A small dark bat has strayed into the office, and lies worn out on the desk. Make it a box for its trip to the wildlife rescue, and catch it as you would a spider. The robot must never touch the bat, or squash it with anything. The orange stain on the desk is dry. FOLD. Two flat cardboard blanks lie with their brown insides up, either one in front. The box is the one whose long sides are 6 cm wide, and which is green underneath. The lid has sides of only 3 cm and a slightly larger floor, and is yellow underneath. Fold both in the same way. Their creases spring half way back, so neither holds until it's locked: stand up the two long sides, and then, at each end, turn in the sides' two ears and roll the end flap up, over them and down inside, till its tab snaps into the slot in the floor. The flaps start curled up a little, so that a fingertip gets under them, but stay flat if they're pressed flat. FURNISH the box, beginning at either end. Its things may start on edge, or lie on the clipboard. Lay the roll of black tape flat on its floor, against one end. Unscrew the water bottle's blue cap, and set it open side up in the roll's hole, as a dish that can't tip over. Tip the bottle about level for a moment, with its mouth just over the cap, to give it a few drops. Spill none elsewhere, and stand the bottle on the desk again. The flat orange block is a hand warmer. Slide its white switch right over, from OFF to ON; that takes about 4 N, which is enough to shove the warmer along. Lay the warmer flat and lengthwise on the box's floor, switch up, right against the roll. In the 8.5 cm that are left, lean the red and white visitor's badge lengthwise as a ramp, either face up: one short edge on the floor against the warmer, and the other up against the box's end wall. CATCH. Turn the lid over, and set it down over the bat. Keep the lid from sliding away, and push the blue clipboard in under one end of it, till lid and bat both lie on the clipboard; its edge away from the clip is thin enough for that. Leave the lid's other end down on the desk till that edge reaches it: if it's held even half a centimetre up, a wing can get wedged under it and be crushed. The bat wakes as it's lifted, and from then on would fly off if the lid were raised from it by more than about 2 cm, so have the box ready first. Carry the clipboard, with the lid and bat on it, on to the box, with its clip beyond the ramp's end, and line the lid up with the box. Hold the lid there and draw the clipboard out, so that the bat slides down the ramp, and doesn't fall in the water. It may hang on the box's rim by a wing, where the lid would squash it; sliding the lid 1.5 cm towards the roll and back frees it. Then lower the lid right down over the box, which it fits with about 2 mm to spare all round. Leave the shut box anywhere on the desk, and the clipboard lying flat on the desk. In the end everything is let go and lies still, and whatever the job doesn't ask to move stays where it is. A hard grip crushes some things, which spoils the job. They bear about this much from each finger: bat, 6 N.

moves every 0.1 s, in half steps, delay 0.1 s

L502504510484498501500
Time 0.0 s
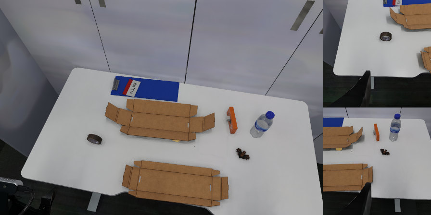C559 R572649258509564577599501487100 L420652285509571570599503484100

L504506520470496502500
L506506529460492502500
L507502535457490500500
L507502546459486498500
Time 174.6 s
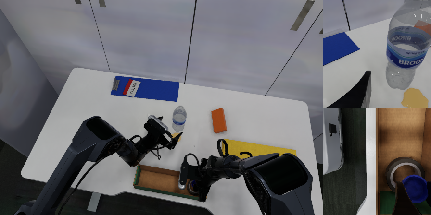C559 R533726302485599501516502599030 L511718361564539566572500431099

R505528505
R503518506
R503516504
R504512501
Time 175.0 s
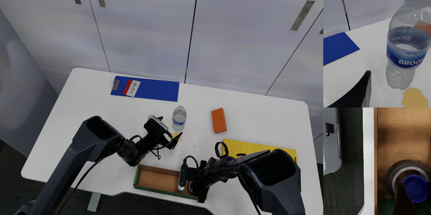C559 R533731302485599501516501599030 L511718361564539566572500431099

R504506501
R504502501498504500514
R504500501498504500508
R504500501
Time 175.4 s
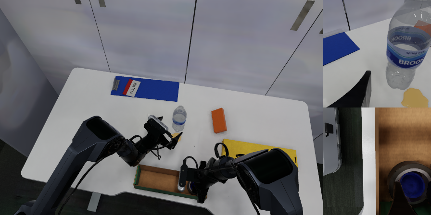C559 R533732302485599501516501599038 L511718361564539566572500431099

R504500501
hold
hold
hold
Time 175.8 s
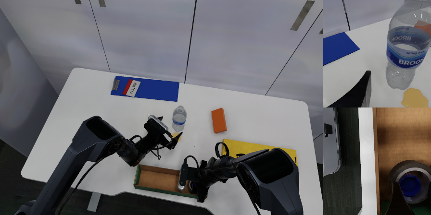C559 R533732303485599502518501598039 L511718361564539566572500431099

hold
hold
R500464498
R500430498
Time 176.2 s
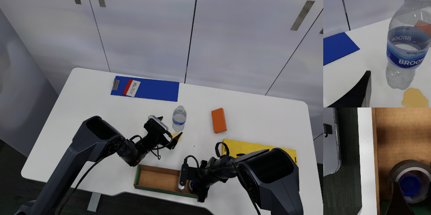C559 R533732303485599502518501598039 L511718361564539566572500431099

R499402496
R502396489
R503432485
R503466483
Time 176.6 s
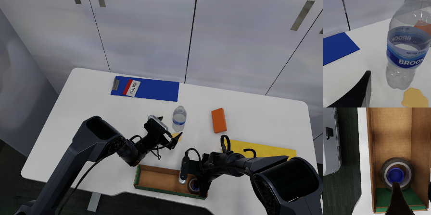C559 R533718305484599503518499598039 L511718361564539566572500431099

R503490485
R502496487
R500496488
R500496488
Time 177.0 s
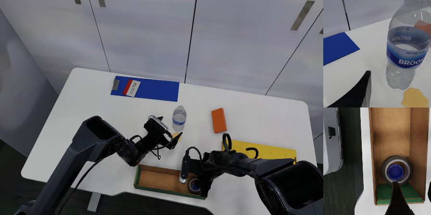C559 R533715304485599502519500598039 L511718361564539566572500431099

R500496492
R501498496
hold
hold
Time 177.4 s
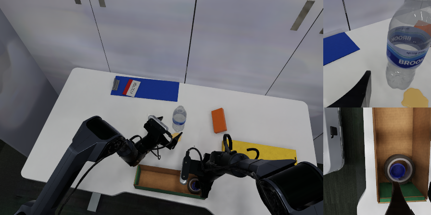C559 R533715303485599501518501598039 L511718361564539566572500431099

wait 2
R508472499 L510516510
R518444497 L520530521500498500500
R518448497 L517528517
R523476512496518503500 L522528520
R526498528491532506500 L530528529
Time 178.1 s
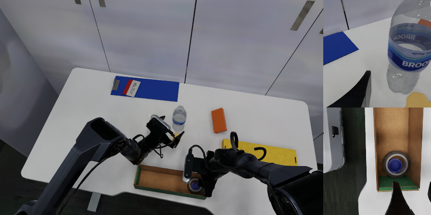C559 R535708303484599502518501598039 L513721364564539567572501431099

R529506543490542510500 L538528538
R526508552488546514500 L538526540
R526510552489548516500 L525518524498498500492
R526510550487548517500 L512510510498498500492
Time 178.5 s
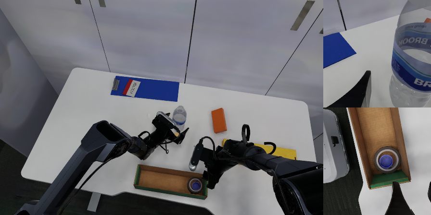C559 R540708308480598500538507592039 L519725370564539567572501431097

R526510552487548517500 L504506501500498500485
R527512554489546518500 L502504498500500500485
R529512556490546520500 L504502497500500500485
R529510556490546520500 L504500497500500500485
